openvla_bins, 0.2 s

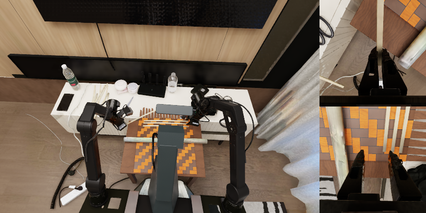R 175 94 1058, -39 51 77, 2 -83 56, 29. L -219 116 1085, 31 35 89, 54 71 -46, 7. Camera 1049, 1 -56 -83

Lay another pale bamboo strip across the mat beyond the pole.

128 128 128 128 128 128 78 158 127 129 127 150 159 0
